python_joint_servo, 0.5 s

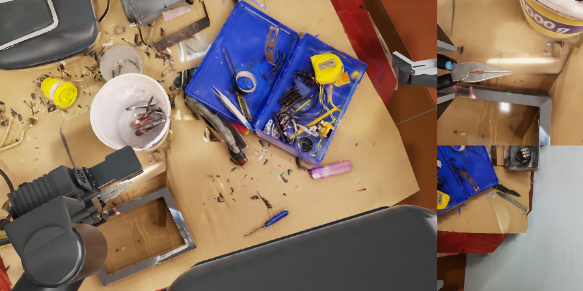R joints 23 -9 -26 -150 12 71 50, 359 -342 249, 78 19 -60, 24 -97 0, 107. L joints 5 43 -37 -124 -61 62 -89, 268 252 62, -1 -1 -100, -97 -23 2, 49. Camera 170 34 881, 17 -5 -98, -27 -96 0
right.servo_j([0.397, -0.155, -0.447, -2.626, 0.215, 1.237, 0.869])
right.gripper.move(0.107)
left.servo_j([0.087, 0.752, -0.652, -2.166, -1.068, 1.075, -1.552])
left.gripper.move(0.049)

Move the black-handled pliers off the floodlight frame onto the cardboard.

left.servo_j([-0.032, 0.782, -0.597, -2.028, -0.899, 0.929, -1.501])
left.gripper.move(0.005)
